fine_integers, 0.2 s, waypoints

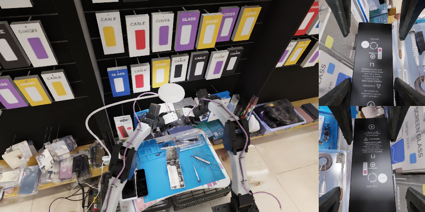R 500 -190 129, 20 63 -75, 96 3 28, 70. L 497 -114 124, 25 -77 -58, -96 -11 -27, 47. Camera -139 99 1000, 66 -14 -74, -21 -98 0
50032,-19047,12942,-17776,-20301,-9369,6955,49661,-11394,12431,17350,-17751,11395,4678

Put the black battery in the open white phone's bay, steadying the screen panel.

49911,-19300,13152,-17800,-20786,-9148,6947,49734,-11354,12514,17367,-17734,11456,3793
